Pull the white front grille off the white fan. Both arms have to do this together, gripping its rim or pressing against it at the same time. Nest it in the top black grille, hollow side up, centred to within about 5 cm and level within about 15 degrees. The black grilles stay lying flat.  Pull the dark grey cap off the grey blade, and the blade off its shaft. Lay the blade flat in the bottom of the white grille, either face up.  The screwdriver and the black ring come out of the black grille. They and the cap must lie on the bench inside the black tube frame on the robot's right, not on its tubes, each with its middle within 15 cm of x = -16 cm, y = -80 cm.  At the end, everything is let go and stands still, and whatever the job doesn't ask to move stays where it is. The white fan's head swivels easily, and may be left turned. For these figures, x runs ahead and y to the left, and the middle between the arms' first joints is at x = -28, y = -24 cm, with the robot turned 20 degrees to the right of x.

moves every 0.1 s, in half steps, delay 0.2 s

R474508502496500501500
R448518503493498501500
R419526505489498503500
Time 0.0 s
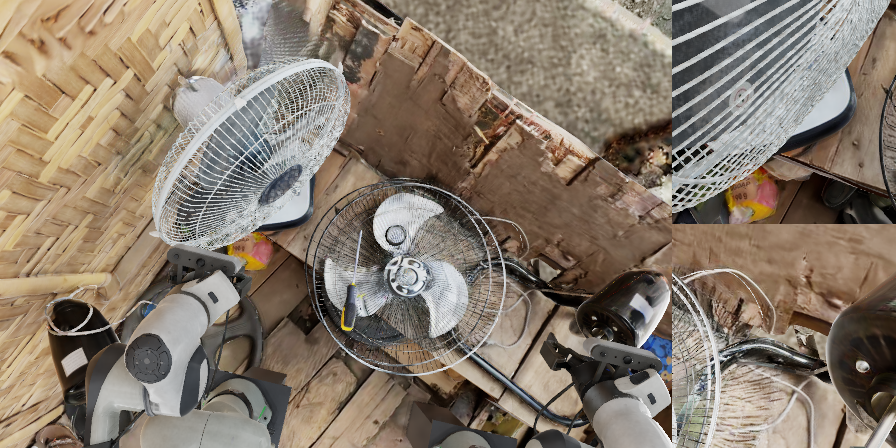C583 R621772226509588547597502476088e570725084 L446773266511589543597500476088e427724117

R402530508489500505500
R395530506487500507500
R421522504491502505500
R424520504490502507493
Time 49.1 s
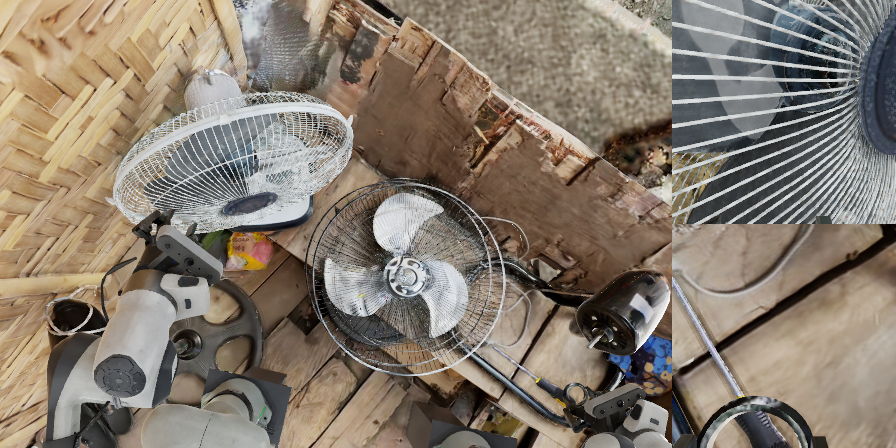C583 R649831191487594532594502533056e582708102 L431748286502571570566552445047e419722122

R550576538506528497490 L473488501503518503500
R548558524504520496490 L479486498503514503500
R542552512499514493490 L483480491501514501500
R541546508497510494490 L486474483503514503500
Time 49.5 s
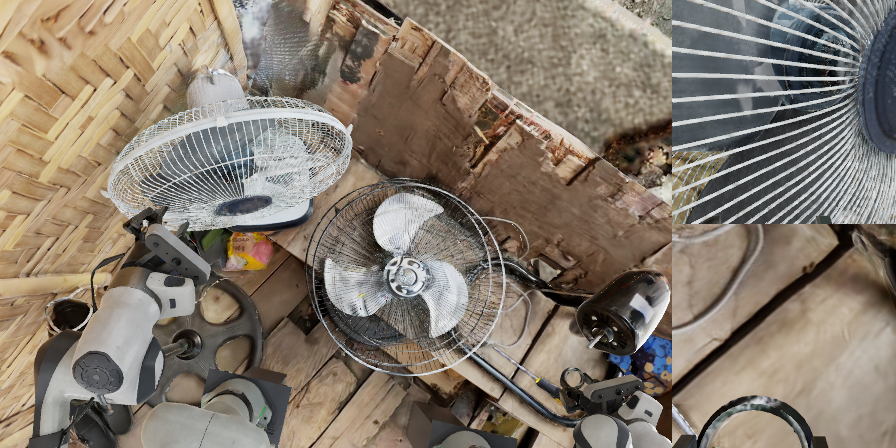C583 R651842198490591540598502519056e597704111 L428748287507571570562552441047e415722123

R544544511499508493490 L497460462503512503500
R546544514500508492490 L507444444501508501500
R546546514499506490490 L517434425503506500500
R545544512496504490490 L524430416503506500500
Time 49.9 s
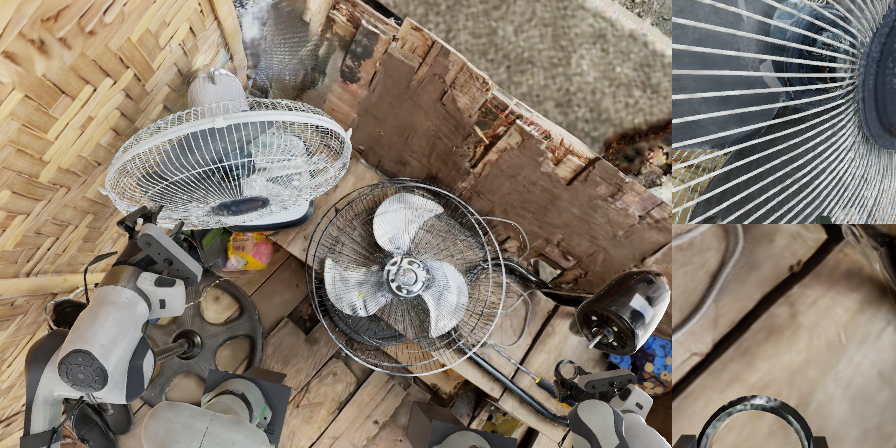C583 R651848201491591541599504514056e608703118 L426747287509571570559553439047e413723123

R544530505496502490490 L524444427504506499500
R547528505496500487490 L520462445
R548526504496500487490 L516478462
R547520502497500489490 L516490473
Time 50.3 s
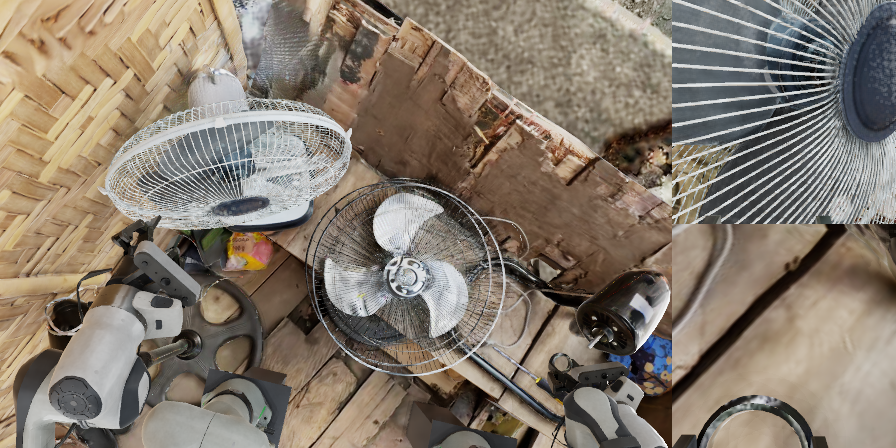C583 R651856205491590542599505511056e621706124 L427739280508570570557555439047e412729118

R545520504500500489490 L515494478
R547516505502500487490 L516494479
R547516505503502489490 L516494479
R544510508504502490490 L516494479
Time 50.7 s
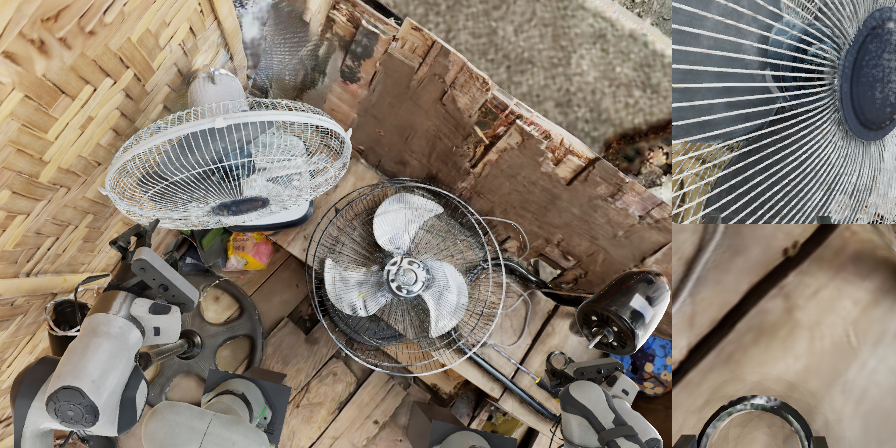C583 R651861205491592539599504512056e627708129 L427738278509570571557555439047e411731117

R542508509506502492490 L516494479
R545508509506502492490 L516494479
R545510507504502490490 L513492479
R547510508504502490490 L507492482
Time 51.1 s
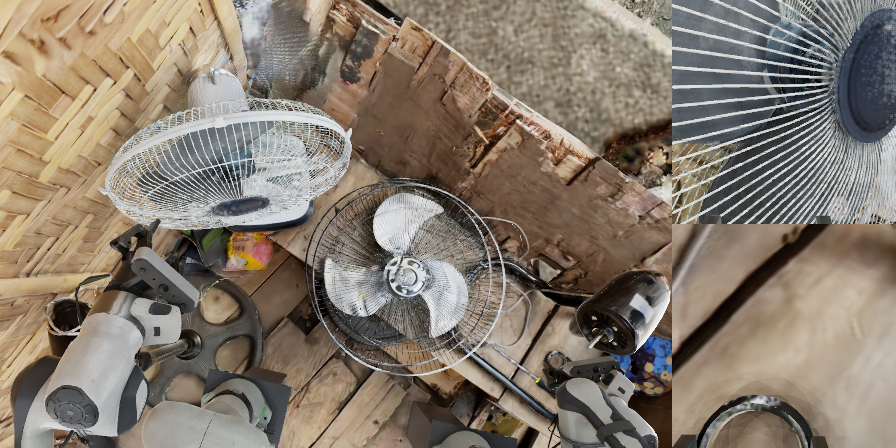C583 R651865205492592538599504512056e631710131 L427738278509570571557554439047e411731117

R547506508506502489490 L503494486
R547500508506502489490 L500496492
R547496505506502489490 L500500494
R548494504504502490490 L502500496
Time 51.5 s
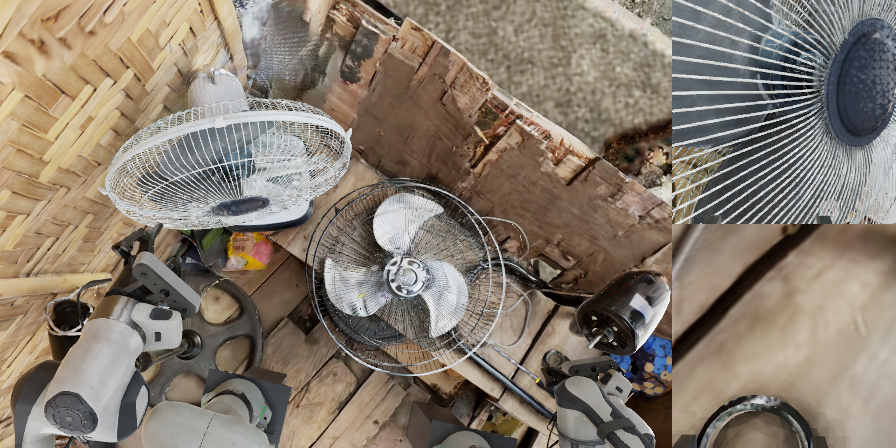C583 R651867205491592539599504512056e634711131 L429737276511570571558553438047e411732116

R548494504503500489490
R548492504503500489490
R548492504503500489490
R548492504503502489490
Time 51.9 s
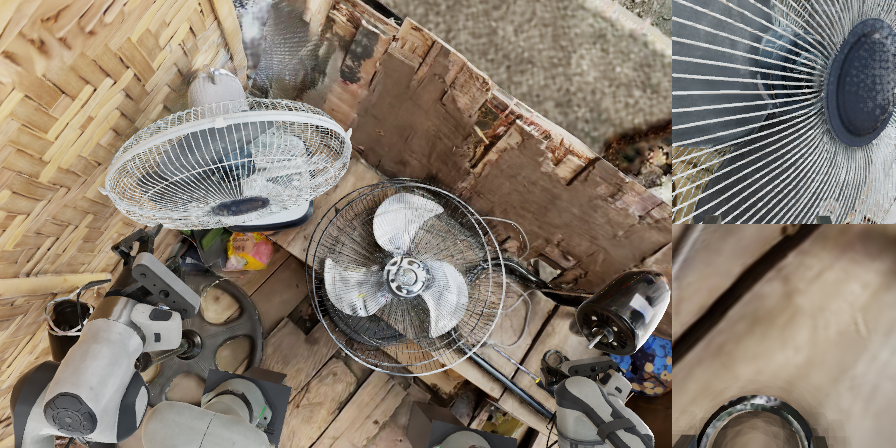C583 R651867205491592539599504512056e635712131 L429737276511570571558553438047e411733116

R547492502503502489490
R547492502503502489490
R547492502503502489490
R547492502503502489490
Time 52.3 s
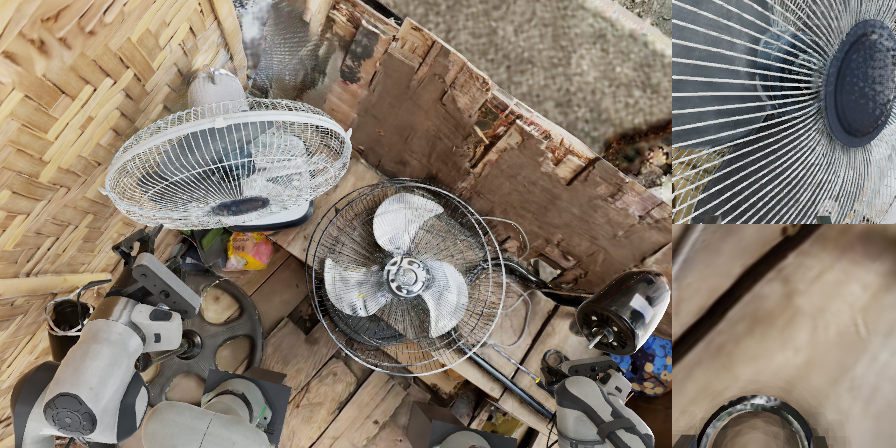C583 R651867206491592539599504512056e635712131 L429737276511570571557553438047e411733116

R547492502503502489490
R540492504503500492490
R525494506503498494490
R513496505
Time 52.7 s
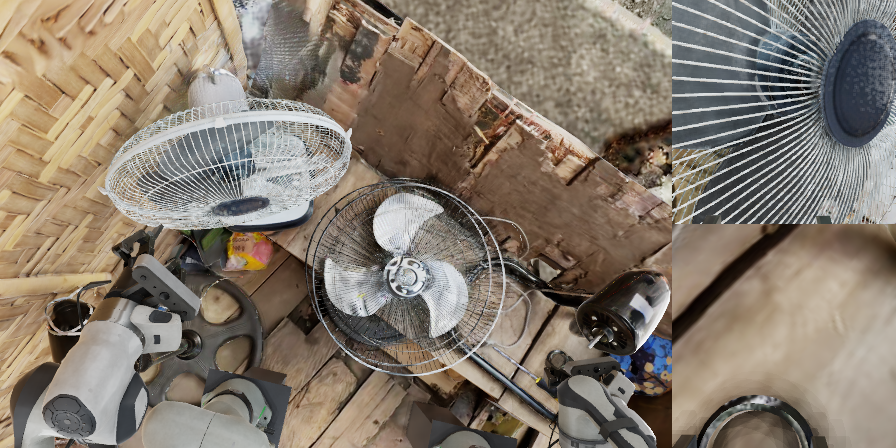C583 R654867205494592540599501511056e635712131 L429737276511570571557554438047e411733115

R506498503
hold
R503498500501500499519
R503498500501500499519
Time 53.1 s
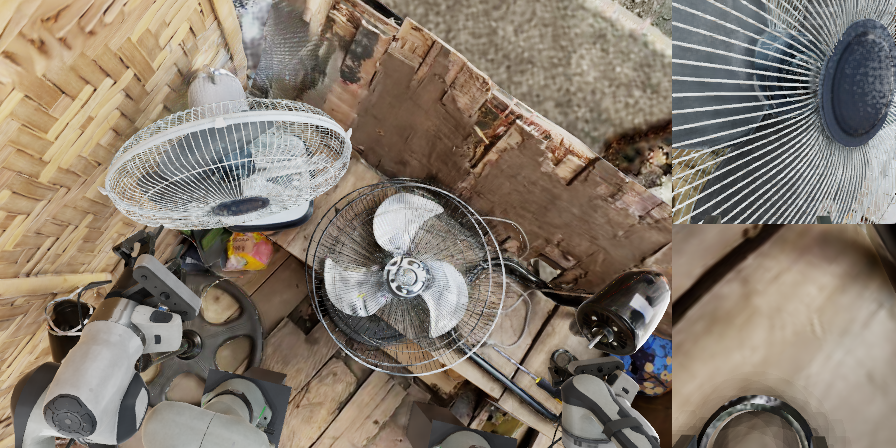C583 R656867206495591540599500511056e635713131 L429737275511570570557554438047e411733115

R503498500501500499519
R503498500501498499512
hold
hold
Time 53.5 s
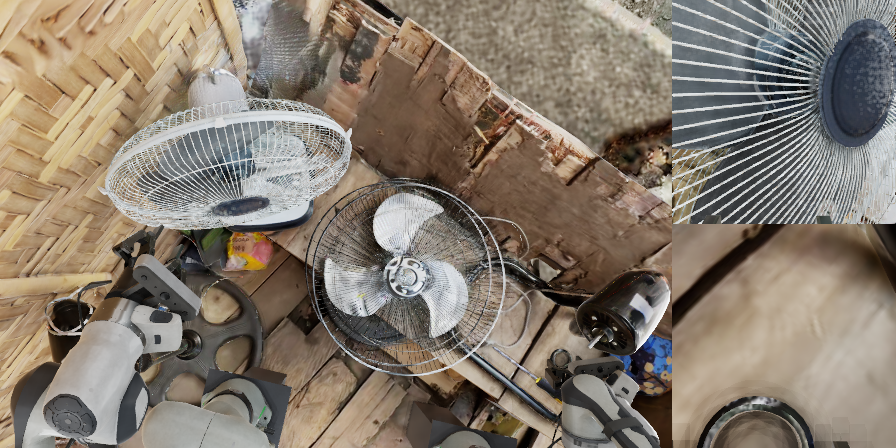C583 R656867206495591541599500511075e635713131 L429737275511570570557554438047e411733115

hold
hold
hold
hold
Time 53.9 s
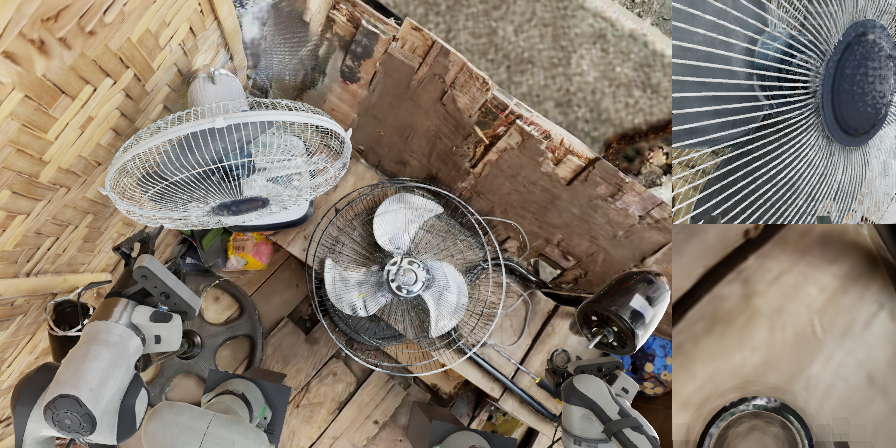C583 R656867206495591541599500511075e635713131 L429737275511570571557554438047e411733115

hold
hold
hold
hold
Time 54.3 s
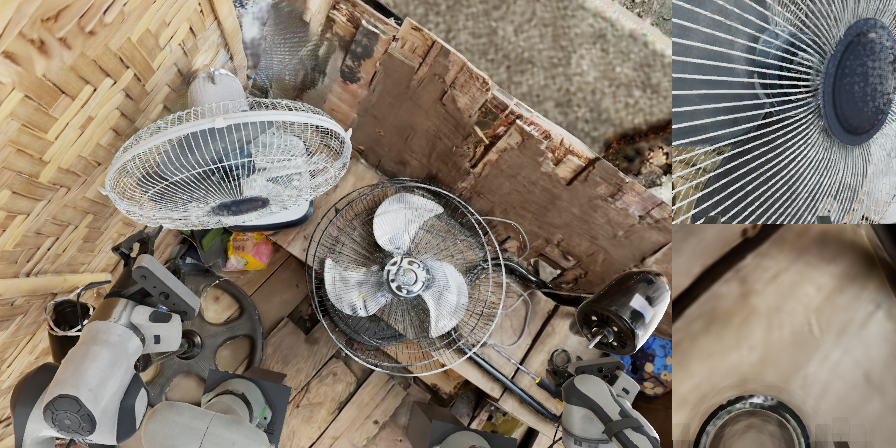C583 R657867206496591541599499512075e635713130 L429737275511570571557554438047e411733115

hold
hold
R499486499
R499472496
R496462493
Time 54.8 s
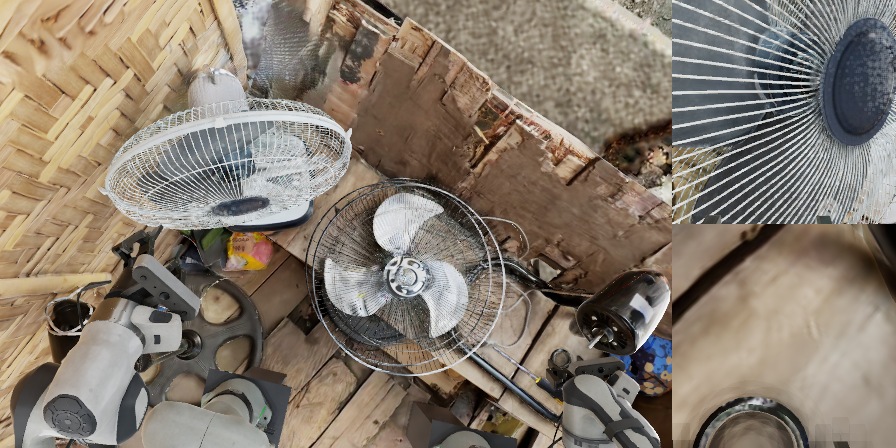C583 R657866206496591541599499512075e635713129 L429737275511570571557554438047e411733115

R495458483
R491460467490500501500
R490462455487498501500
R486466445484498501500
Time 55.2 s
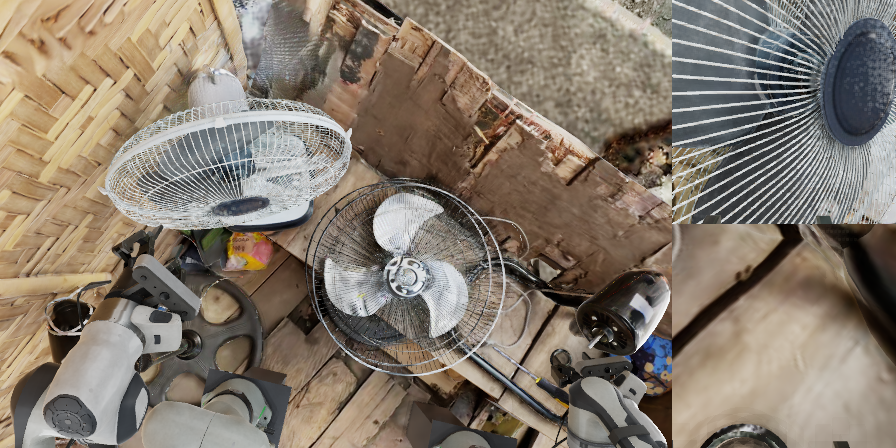C583 R658860209496589546599499512075e630711125 L429737275511570571557554438047e411733115

R483470439482498501500
R480474436480498502500
R477478439482498504500
R469478436479492504500
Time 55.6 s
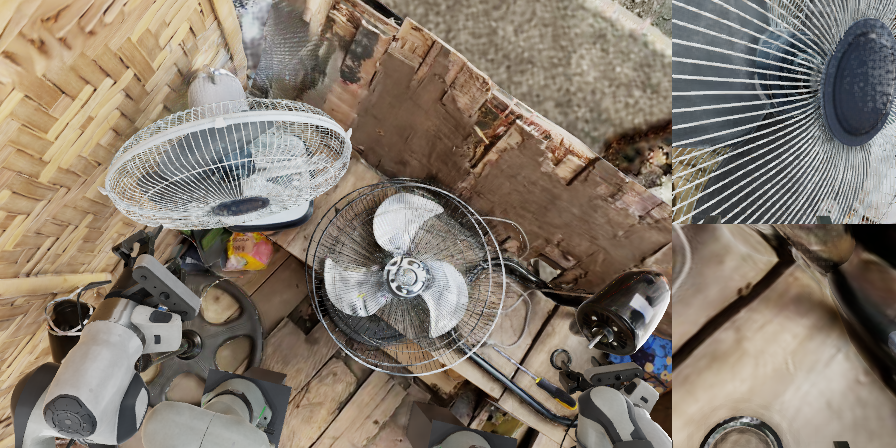C583 R659851207496588547599497513075e620706121 L429737275511570571557554438047e411733115

R462474434477486505500
R456472434477482508500
R453466437480482508500
R447454442483478508500
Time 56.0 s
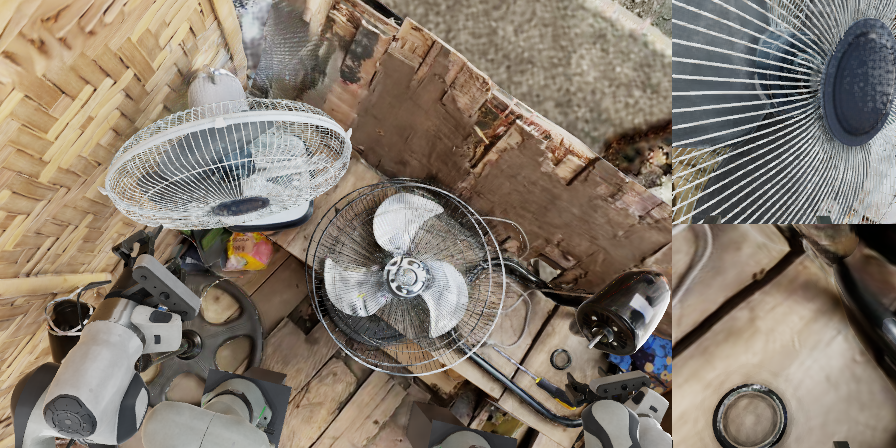C583 R659843200496591542598496519075e603702117 L429737275511570571557554438047e411733115

R443440446484476507500
R451452461487482507500
R446448464487482507500
R437448463484478507500
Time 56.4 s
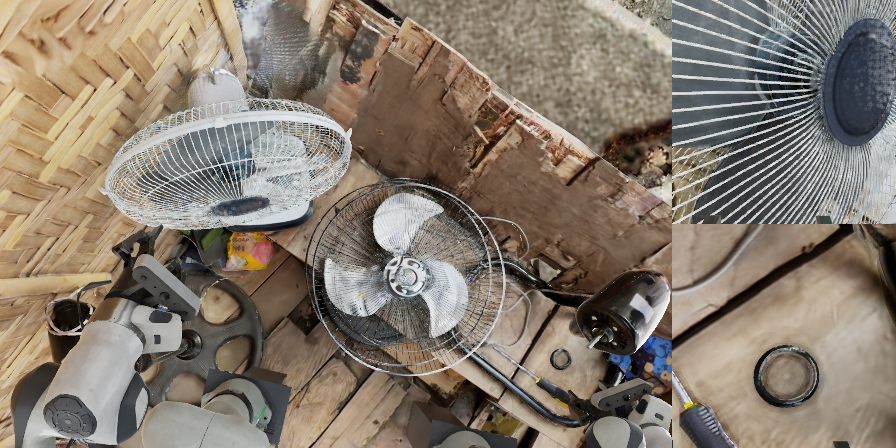C583 R655835192490594534594498533075e588703112 L429737275511570571557554438047e411733115

R437458463481478507500
R428458474481478507500
R418462481480476505500
R411464485480474505500
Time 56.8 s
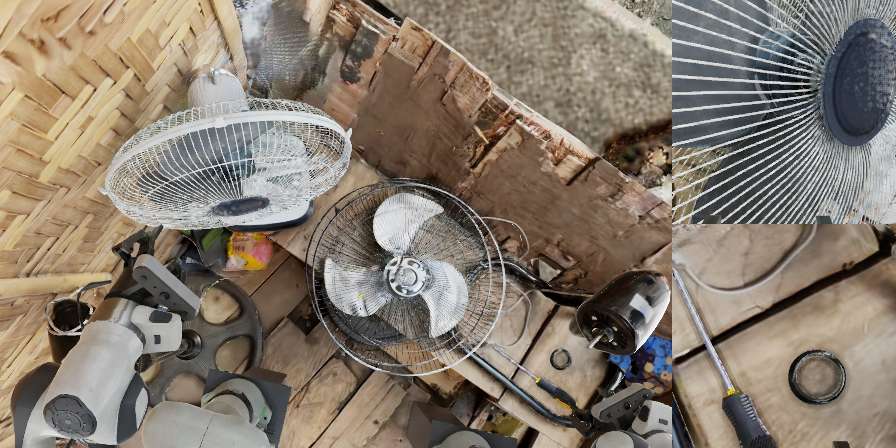C583 R650825190486594530590499544075e577708103 L429737275511570571557554438047e411733115

R407474498482476504500
R404482509483480502500
R398492523484482504500
R412504518486488505500
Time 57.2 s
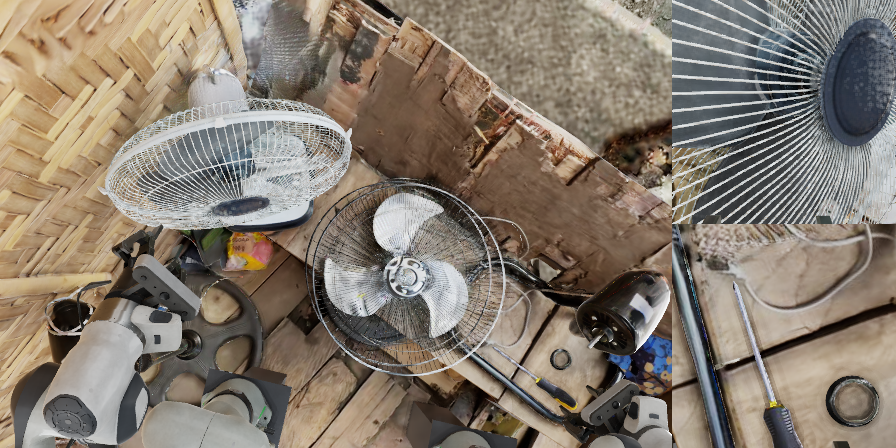C583 R641817190482595525583501556075e570713097 L429737275511570571557554438047e411733115

R409510526487492507500
R406512532489492508500
R396512539489492508500
R413514528490494507500
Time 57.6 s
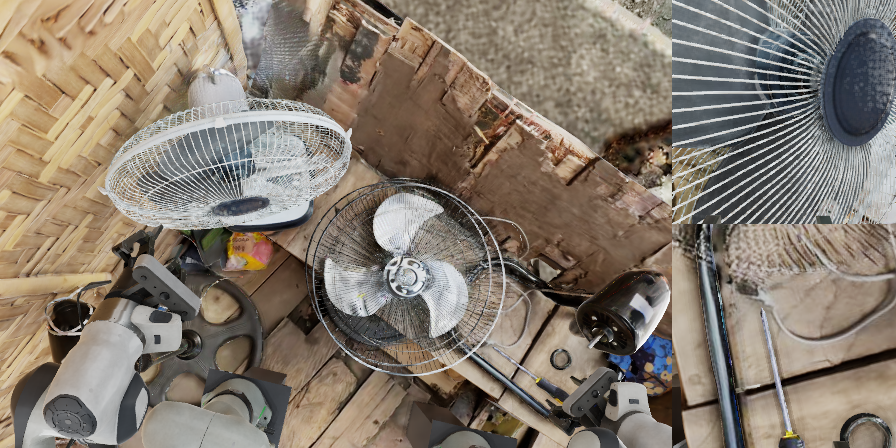C583 R630814196482596520576501565075e571716092 L429737275511570571557554438047e411733115

R412516529489496505500
R410516534490498507500
R403516540489498508500
R419518531489498505500
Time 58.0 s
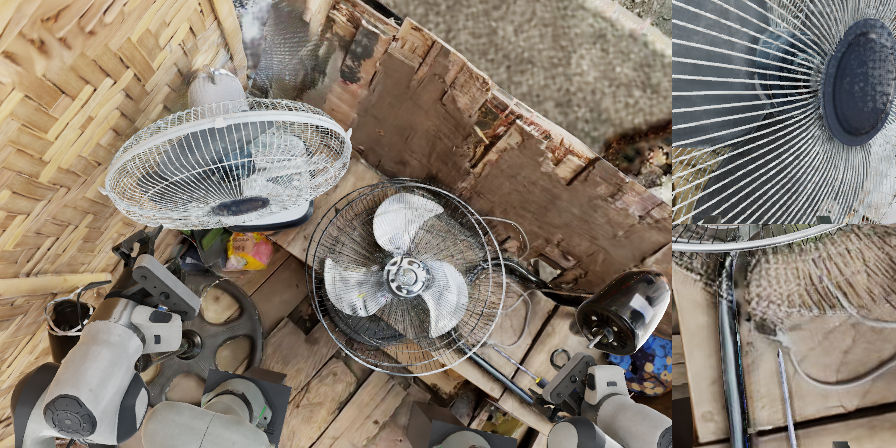C583 R620813203480596518572502570075e575717091 L429737275511570571557554438047e411733115

R417520529486502508495e565476521
R416522531483506511495
R409522538480508514500
R427524528479508509500
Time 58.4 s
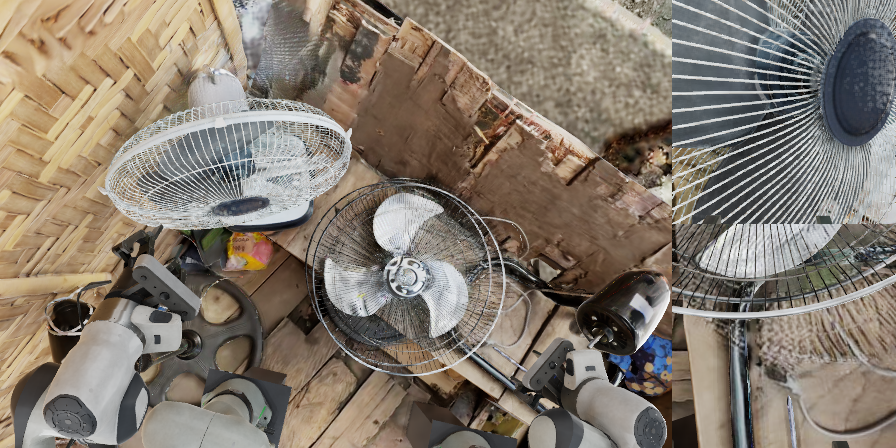C583 R609811210478596518569502572072e581716091 L429737275511570571557554438047e411733115

R429524530473514512493
R427522531470520515493
R421520537467522518494
R416520539464528520492
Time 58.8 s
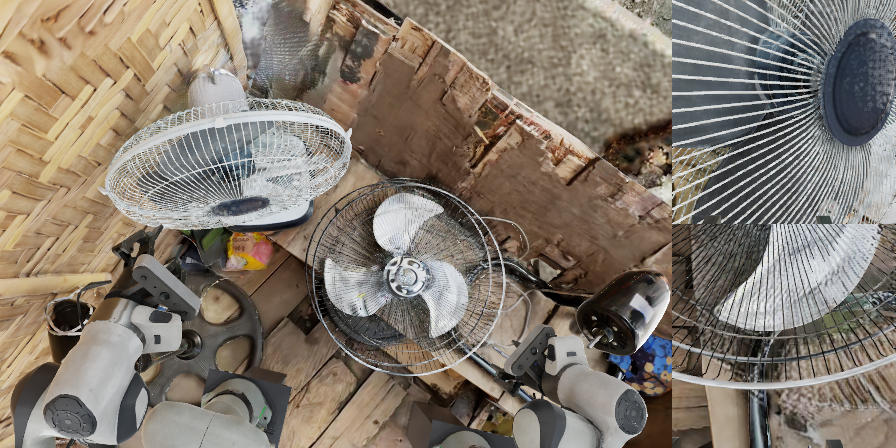C583 R599810215474595517570506571069e586714093 L429737275511570571557554438047e411733115

R413520542461532520492
R429524532464528518492
R429524532461530518492
R424524534461534520492
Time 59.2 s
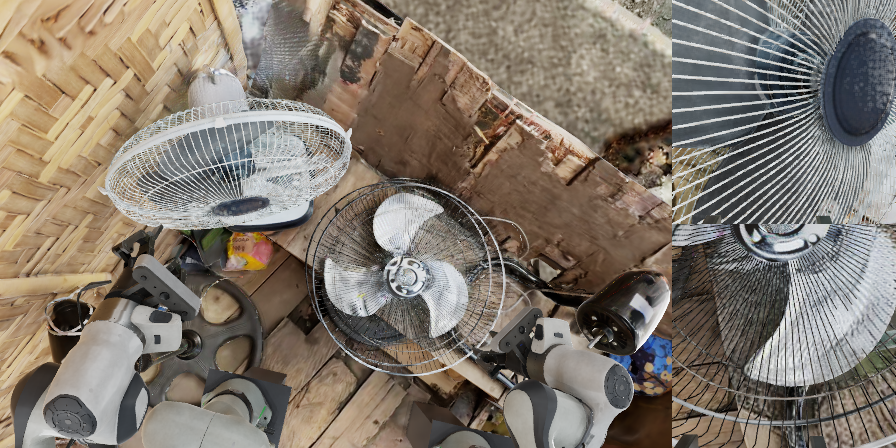C583 R586809223465593513577521560055e591707102 L429737275511570571557554438047e411733115

R436524526463530516493
R430524528463530516492
R424524531460532519492
R434524524464528515493
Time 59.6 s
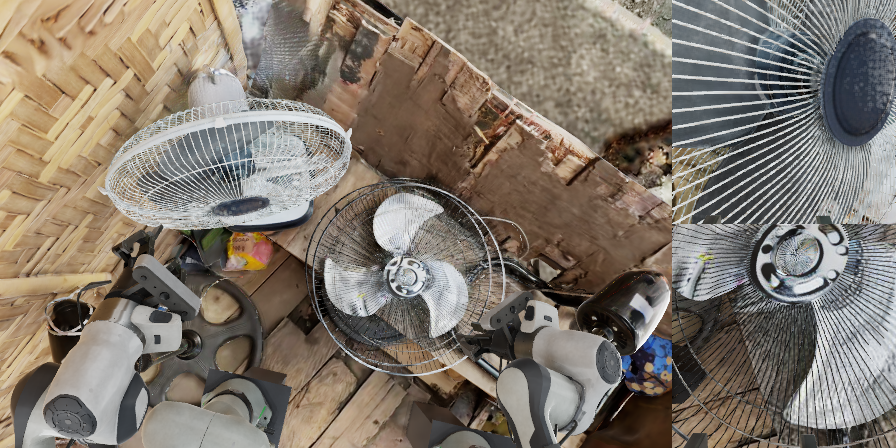C583 R577807228457590510581533549046e593703111 L429737275511570571557554438047e411733115

R432526527463530516492
R424526531460532519492
R434528524464528515493
R430530528462530515493
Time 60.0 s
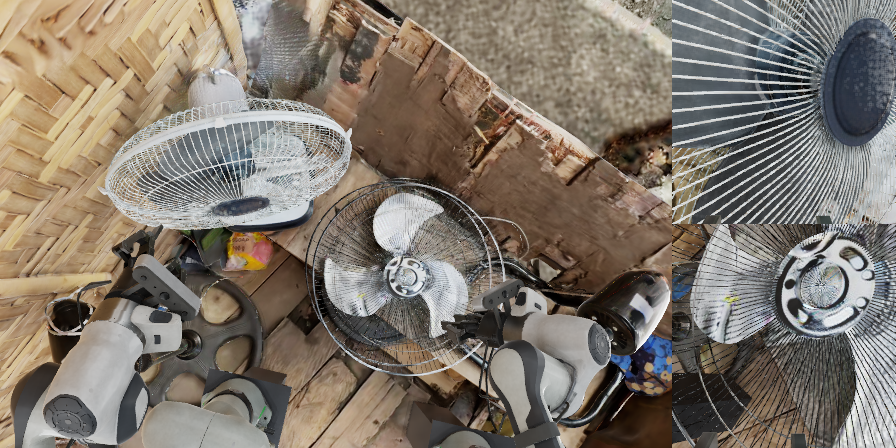C583 R567806235448585508582547533034e594700120 L429737275511570571557554438047e411733115

R424530534460532516493
R437532527463528513493
R434534533462528515493
R428536538461532518493
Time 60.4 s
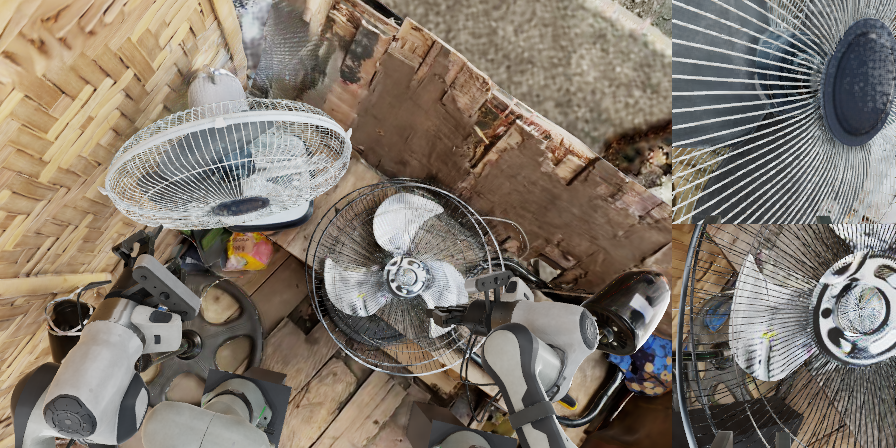C583 R557804240440580507580558516023e594698128 L429737275511570571557554438047e411733115

R439536531464528515495
R434540535463528513495 L503480503494502500500
R430540540460532516495 L504460504492506500500
R440540533463526513495 L504456504492506500500
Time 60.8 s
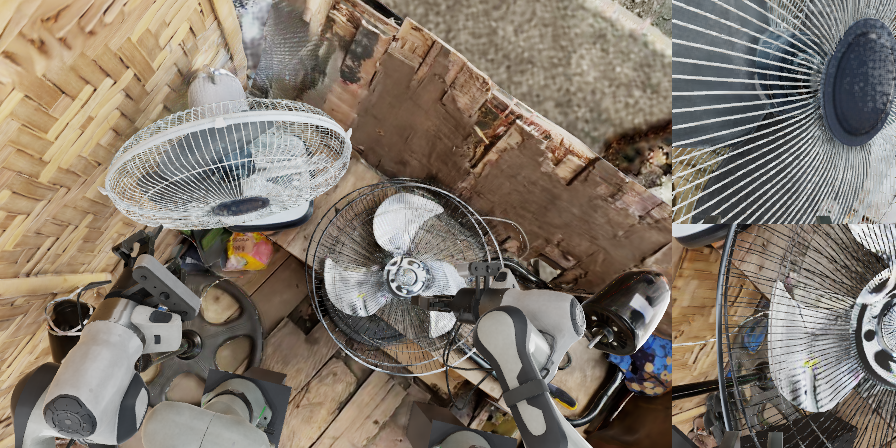C583 R548803247433574509574567501016e593697136 L429737275511570571557554438047e411733115

R438544534463526513495 L507434510486510500500
R437544538462528515495 L514418517482512501500
R441544537463526513495 L518418522479514501500
R438548540463528513500 L519408529477516502500
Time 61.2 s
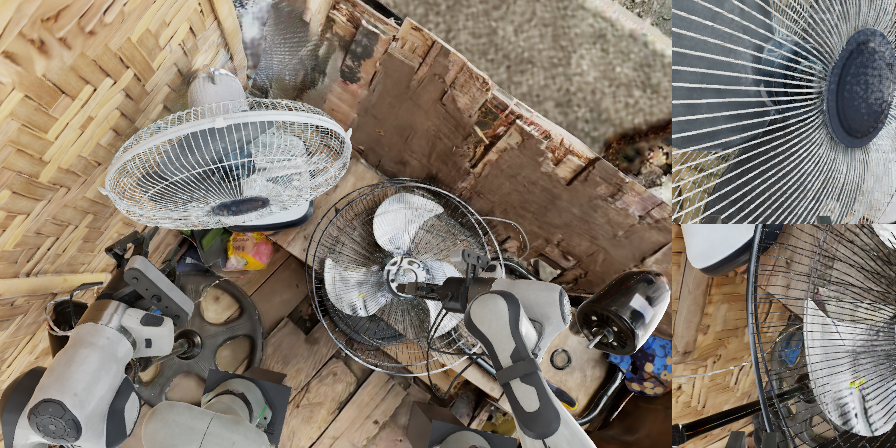C583 R539802253427568511566573485009e591696143 L428731274513571569556552435047e411731117

R435550545462530515500 L519404534476516501500
R441552540463526513500 L515414533479514501500
R438554545462528515494 L510416545476514501500
R434556552460530516494 L504418557476516501500
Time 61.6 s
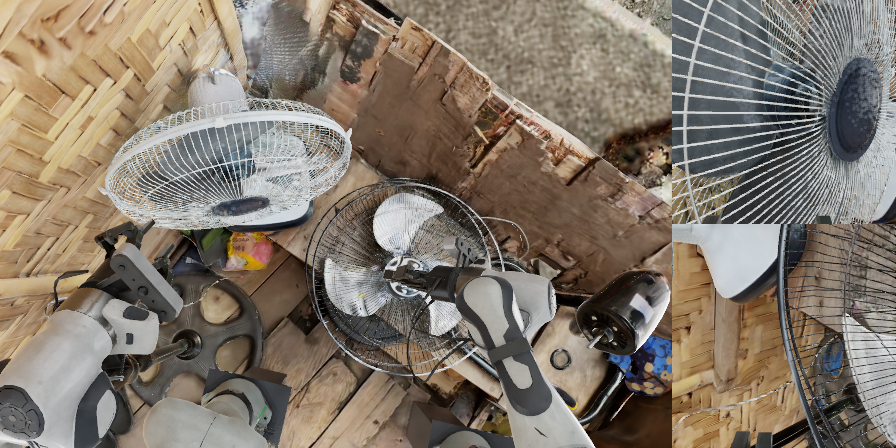C583 R531802261422561515555578470007e589696151 L431719275518576562551547428047e409724125

R443556544463526513500 L500432555477514500500
R441560548462526515500 L496446573479514501500
R438562557460528516500 L493460585479514501500
R447562548463524513500 L494472578482512501500
